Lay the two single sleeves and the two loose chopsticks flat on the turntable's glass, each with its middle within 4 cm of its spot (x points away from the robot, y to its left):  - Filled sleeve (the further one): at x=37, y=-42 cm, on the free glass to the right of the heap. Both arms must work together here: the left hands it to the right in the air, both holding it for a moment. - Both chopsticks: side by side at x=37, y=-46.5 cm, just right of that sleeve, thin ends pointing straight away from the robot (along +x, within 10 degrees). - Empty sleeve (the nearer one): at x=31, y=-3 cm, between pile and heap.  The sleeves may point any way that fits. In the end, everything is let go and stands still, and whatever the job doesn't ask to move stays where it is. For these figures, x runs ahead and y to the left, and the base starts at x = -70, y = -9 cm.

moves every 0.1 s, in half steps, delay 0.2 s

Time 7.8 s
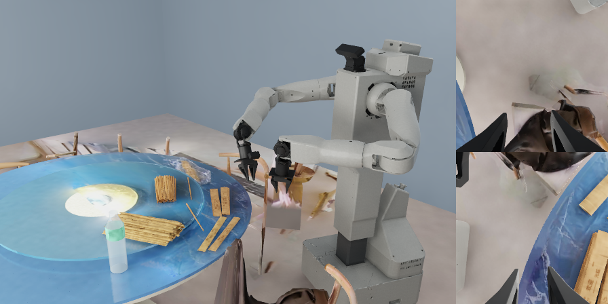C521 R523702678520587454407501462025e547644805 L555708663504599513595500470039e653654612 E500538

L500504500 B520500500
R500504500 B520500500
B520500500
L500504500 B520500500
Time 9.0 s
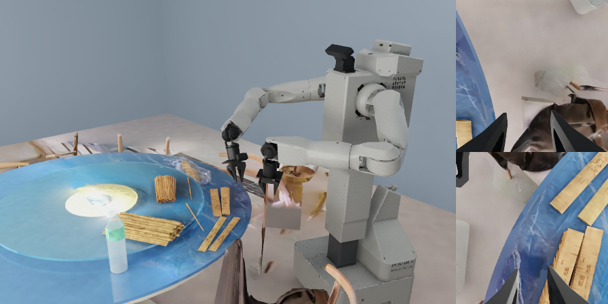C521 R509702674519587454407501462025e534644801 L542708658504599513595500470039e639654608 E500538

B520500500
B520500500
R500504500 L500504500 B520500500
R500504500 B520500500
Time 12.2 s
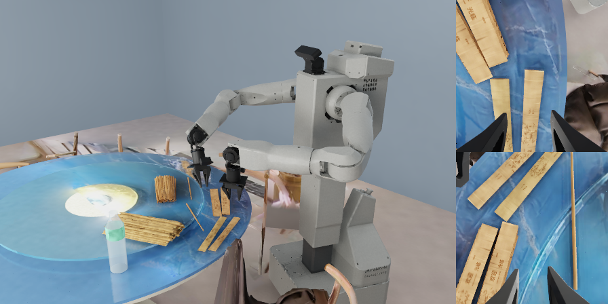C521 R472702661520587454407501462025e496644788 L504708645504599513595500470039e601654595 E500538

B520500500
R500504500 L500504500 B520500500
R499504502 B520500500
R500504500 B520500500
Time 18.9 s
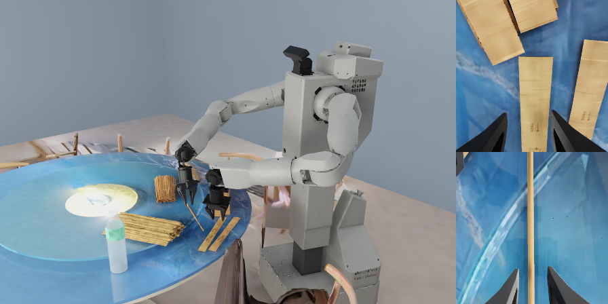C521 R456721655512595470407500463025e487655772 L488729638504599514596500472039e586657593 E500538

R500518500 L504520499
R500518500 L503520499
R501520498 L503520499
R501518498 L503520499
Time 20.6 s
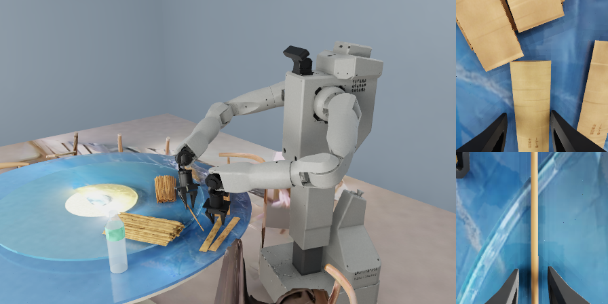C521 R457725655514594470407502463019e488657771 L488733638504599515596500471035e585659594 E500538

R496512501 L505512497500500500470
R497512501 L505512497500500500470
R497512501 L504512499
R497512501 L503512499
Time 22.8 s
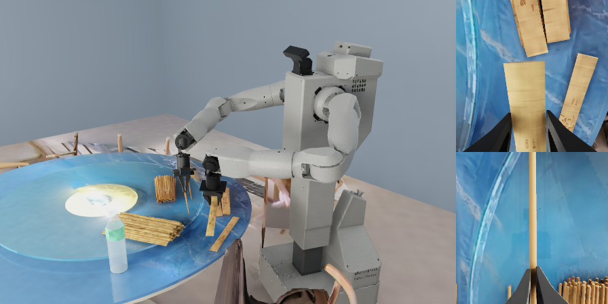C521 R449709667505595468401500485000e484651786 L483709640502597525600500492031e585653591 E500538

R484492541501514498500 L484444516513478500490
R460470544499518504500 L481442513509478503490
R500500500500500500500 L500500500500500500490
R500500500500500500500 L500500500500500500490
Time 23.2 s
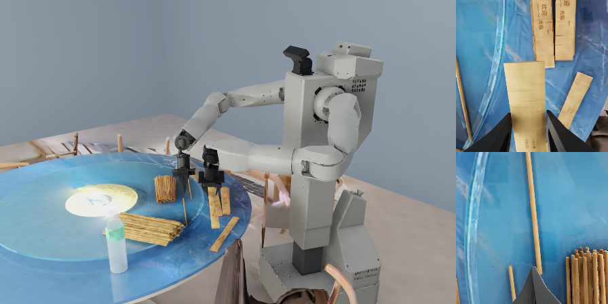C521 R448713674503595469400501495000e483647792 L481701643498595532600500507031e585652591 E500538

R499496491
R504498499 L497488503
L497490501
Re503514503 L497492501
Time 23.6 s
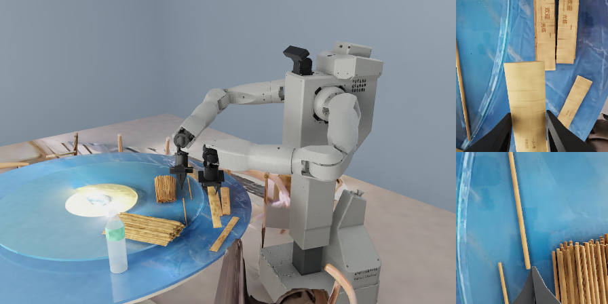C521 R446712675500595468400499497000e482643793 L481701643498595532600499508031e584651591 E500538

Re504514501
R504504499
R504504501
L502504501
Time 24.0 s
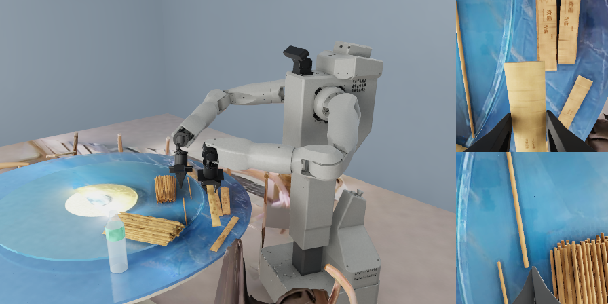C521 R446711675500595468400500498000e483644793 L480699643497595532600500509031e584651591 E500538

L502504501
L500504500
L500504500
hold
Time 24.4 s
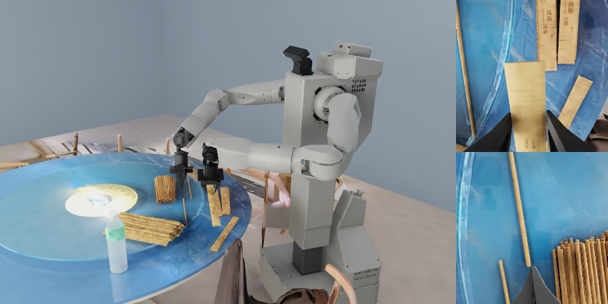C521 R446712675501595468400500498000e483644793 L480699643497595532600500509031e584651591 E500538

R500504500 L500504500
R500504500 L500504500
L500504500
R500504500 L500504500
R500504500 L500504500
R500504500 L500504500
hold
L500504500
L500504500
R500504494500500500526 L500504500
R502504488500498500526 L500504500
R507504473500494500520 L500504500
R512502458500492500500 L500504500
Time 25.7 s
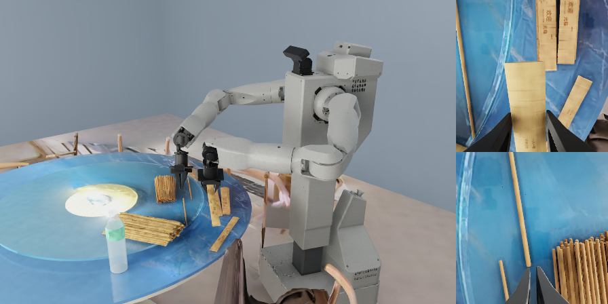C521 R446711675501595468400500498014e483644793 L480699643497595532600500509031e584651591 E500538

R518502441500490500500
R518500432500488500500
R509498453499492502500 L500504500
R509504461499492502500 L500504500
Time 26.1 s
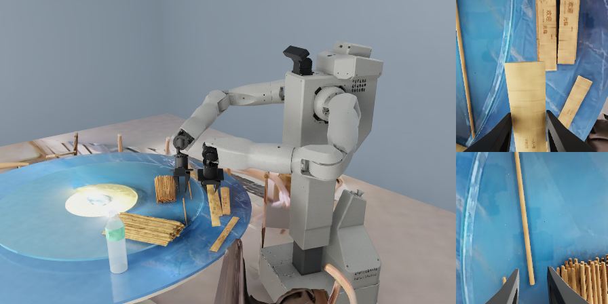C521 R448713666504595468400501492025e483644785 L480699643497595532600500509031e584651591 E500538

R508510465500492500500
R501512466502494501500
R505506472
R508504475499496502500e505516479
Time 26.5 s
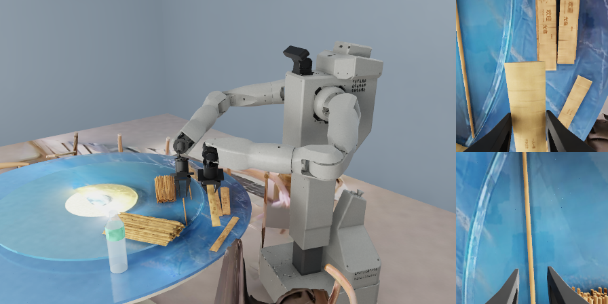C521 R449714661505595469401501488025e483644778 L480699643497595532600500509031e584651591 E500538

R504508480499496502500e506520481
R504514482 L500504500
R506520487501496498500 L500504500
R506518487 L500504500
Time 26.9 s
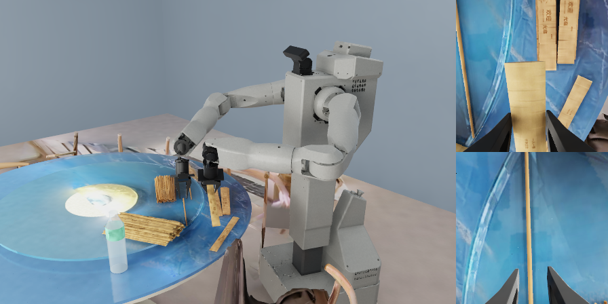C521 R450714656504595469401500486025e484645774 L480699643497595532600500509031e584651591 E500538

R507514485 L500504500
R505514485500496500500 L500504500
R503512491
R504508495e504518493
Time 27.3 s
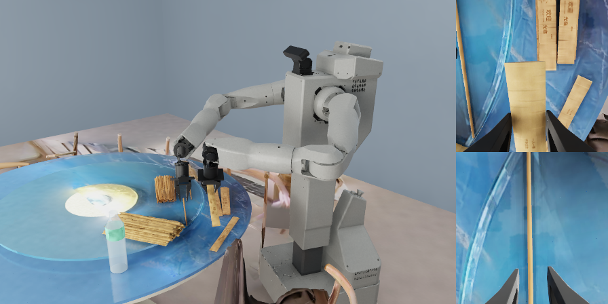C521 R450716654506595469401500484025e485646771 L480699643497595532600500509031e584651591 E500538

R503504497e503516499 L500504500
R504508499
R502508501 L500504500
R500504500 L500504500
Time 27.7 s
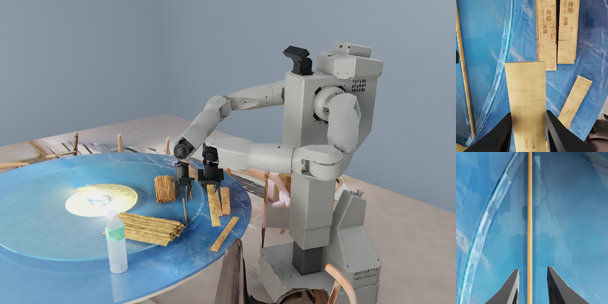C521 R451717653505595469402500483025e485648770 L480699643497595532600500509031e584651591 E500538

hold
hold
L500504500
hold
R500504500
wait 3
L500504500
hold
L502504501
hold
L500504500
hold
hold
L500504500
hold
hold
R500504500
R500504500
hold
hold
R500510500
R502516501 L501504498
R500516500
R504520499
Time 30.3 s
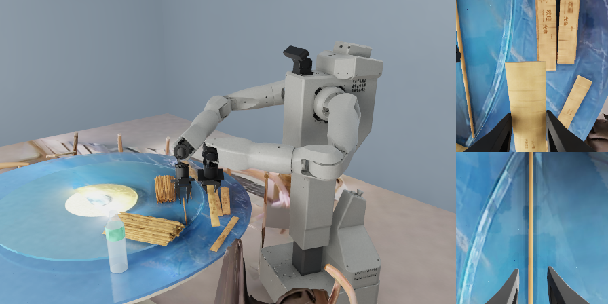C521 R451717654506595469401500483025e485648770 L480699643497595532600500509031e584651591 E500538

R503522499
R503520499 L500504500
R503520499
R503520499e507526498
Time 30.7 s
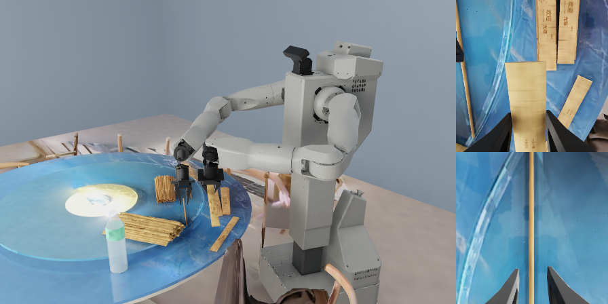C521 R451719654506595469401501483025e486649770 L480699643497595532600500509031e584651591 E500538

R503520499e507526498 L500504500
R506522500 L500504500
R506520502
R503516499
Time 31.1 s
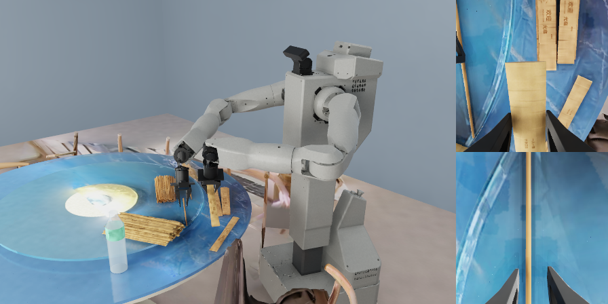C521 R451722653505595469401500483025e486652770 L480699643497595532600500509031e584651591 E500538

R503518499
R503518499
R504520499 L500504500
R504520499
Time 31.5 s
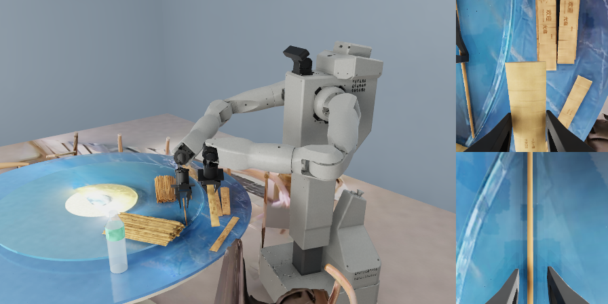C521 R451724654506595469401501483025e487653770 L480699643497595532600500509031e584651591 E500538

R503518499
R500500500
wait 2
R503504499
R503508499
R500512500
R497510501500500500475
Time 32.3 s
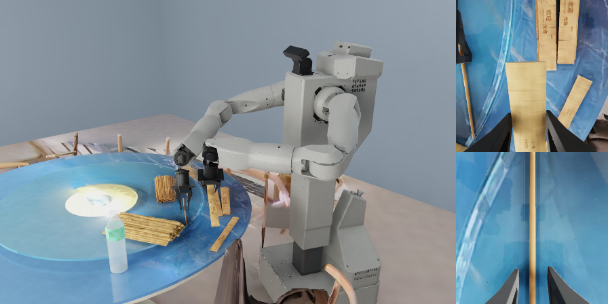C521 R451725654507595469401501483025e487654770 L480699643497595532600500509031e584651591 E500538

R498508499500500500475 L500504500
R496508501499502502488
R495508503 L502504501
R497508501
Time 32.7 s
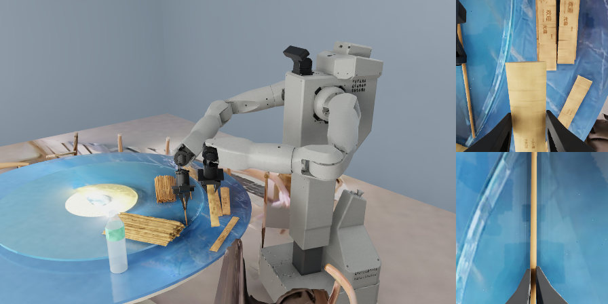C521 R451725653507595469402502483005e487654770 L480699643497595532600500509031e584651591 E500538

R500508500
R500508500
R499508502
R499508502
R502508501
R502506501
R500506500
R500506500
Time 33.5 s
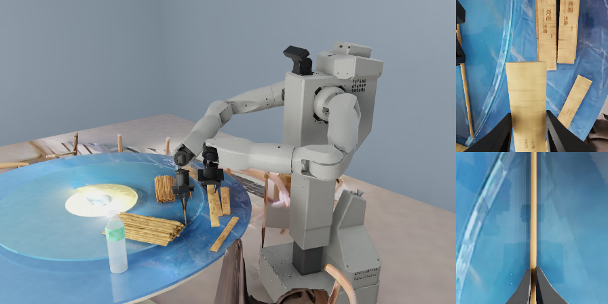C521 R451725653506595468401501483005e487654770 L480699643497595532600500509030e584651591 E500538

R502506501
R501506503
R501506503
R500506500
R500506500
R502506501
R501506503
R502506501
R499506502
R500506500
R502506501 L500504500
R502506501
R501506503
R502506501 L500504500
R502506501 L500504500
R500506500 L500504500
R499506502
R501506503
R501496503 L497498503502496501490
R499486502 L494490506504492501490
R495462509501504498496 L485472512506484500490
R488440517501508498496 L480460516508478501490
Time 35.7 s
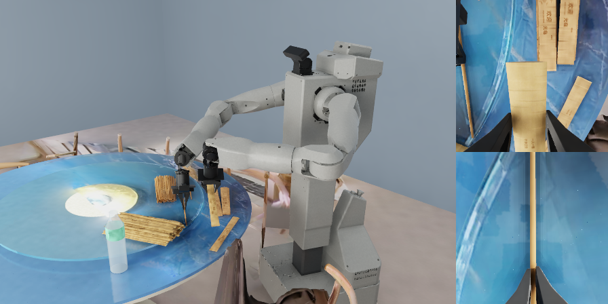C521 R451725653506595468401500483005e487654770 L480698643497594533599500510030e584651591 E500538

R475426530500514500496 L471448524511472504490
R462420538497520501496 L465438528513468506490
R456438551499522502496 L463440534513466504490
R455458559500524500496 L462450538513466504490
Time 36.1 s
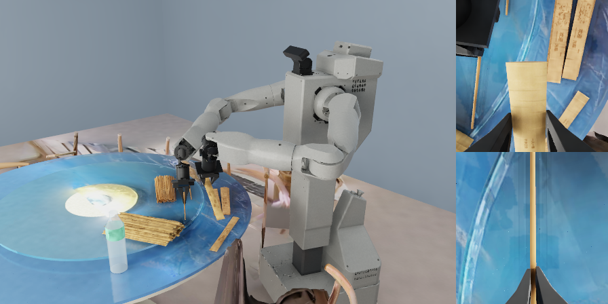C521 R449715658504595469400501492005e485649776 L475687646487591539595500532030e584650591 E500538

R466466539499514502496 L477476530508480503490
R463460534497514503496 L478486533508482503490
R462472544497520501496 L467480535509472503490
R461484559500522500496 L455478546511464506490
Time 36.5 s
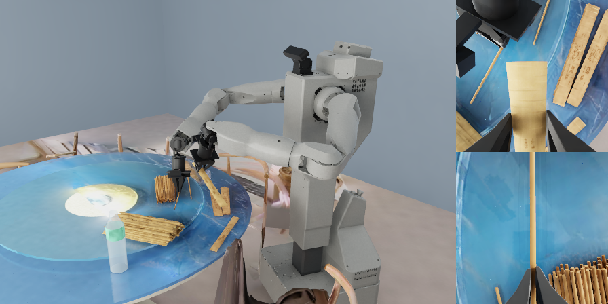C521 R443712667500595469400501504005e482640783 L469678650477588541588501548030e581650592 E500538

R453486566502524501496 L454486556511466506490e479388482
R449480565499524502496 L442484552508458509490e472364482
R452476560497524501496 L423468548508444513490e461366491
R457482559498524499496 L412466555508434513490e448386504
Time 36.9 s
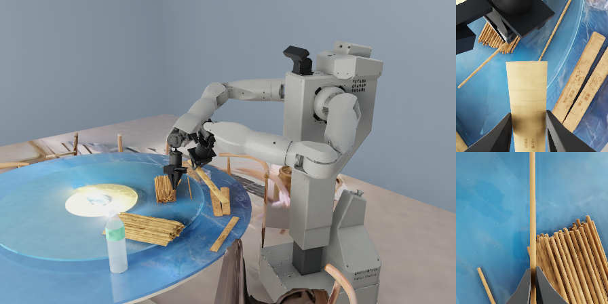C521 R435712680494595471402501521005e481633791 L463679660469585543579498561030e578647593 E500538

R456486561500524500496 L409476558509428511490e439422518
R456484561499522502496 L408490562508424509490e428454531
R458482557497522501496 L408500573506424508490e416478543
R457484559498524499496 L410508580504424506490e404490554
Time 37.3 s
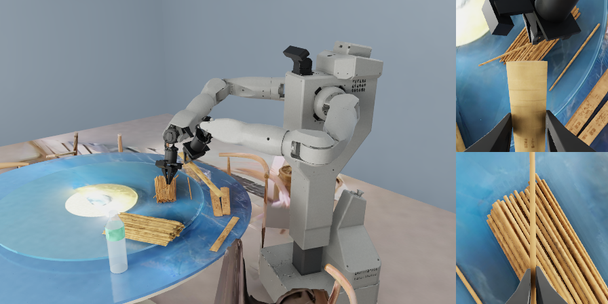C521 R428711690490595472406501535005e481630798 L454673663455580539566501575030e574639593 E500538

R456488563498524499496 L409510581504422506490e396494564
R456486561498524499496 L409512583503420503490e387496574
R456486561498524499496 L410510586503420503490e378496586
R457484559497524501496 L411512588502422501490e373494597
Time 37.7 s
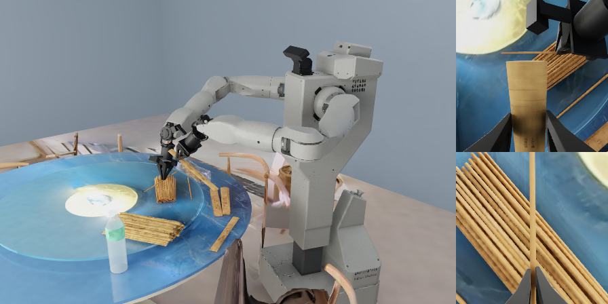C521 R421711702486595474413500550005e482629806 L443672671442576529544500590030e566637597 E500538

R456484561497524501496 L416514588500424500490e373496607
R458490562498524499496 L420512589500430500490e375498614
R456490561498524499496 L425508591500436500490e380470618
R459492560498524499496 L426506587500440500490e382398625
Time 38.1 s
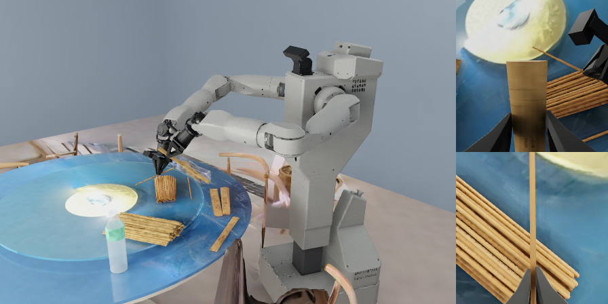C521 R413710715481595477423500564005e483628813 L431673680433574508511499599030e552635608 E500538

R461494561498524499496 L426500581497442501490e389354636
R459494560498524499496 L425482568499452510490e405364626
R473492535498514499496 L439470545497462509490e430386603
R492488510e507502504 L459468533494472504490e451408578
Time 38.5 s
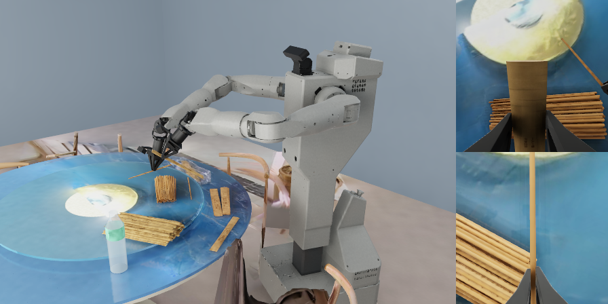C521 R405710727477595481435499576005e484629817 L422678691435576491483498599030e537627623 E500538

R485478520496508499496e511506510 L463476534498484506490e461436567
R489484515494508498496e511502504 L479482525499490502490
R496496520501506498496 L493492515499494497490
R504498514 L504494501497492495490
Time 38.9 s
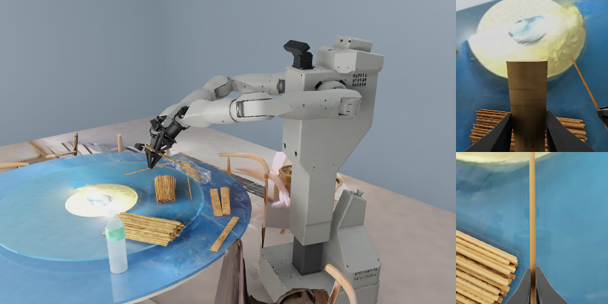C521 R401709731475595480439500580005e486631819 L414674698434572480468498595030e528614636 E500538

R485484520496510499496 L497492503497488497490e487460525
R466476539496518501496 L491492508497486497490e484458535
R457480553497524501496 L493490515499490497490e484454537
R458490556498524499496e513492494 L500488519499496496490e489464526
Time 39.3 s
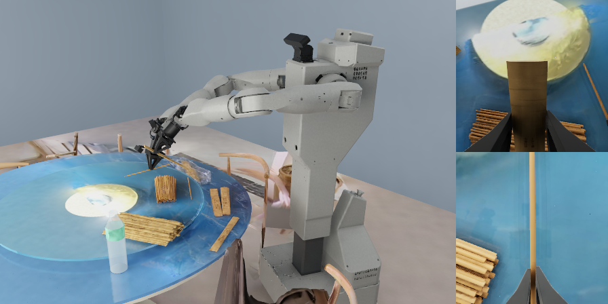C521 R400713737475596484444499583005e487630819 L413675696435572476463498593030e526610639 E500538

R466508550499522497496e513512492 L503486511e495472515
R477526543499520497496e511520491 L500488506
R491528527499512497496 L499494502
R494522513497506497496
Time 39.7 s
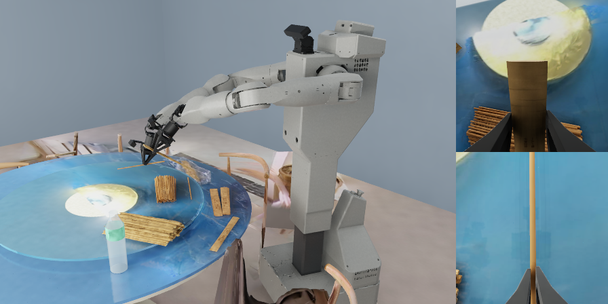C521 R390712748471595488459499591005e489629818 L412674698437573475461498592030e525606643 E500538

R487512506496506499496
R482504502497506501496
R491496497 L499496502
R496500492 L500494500
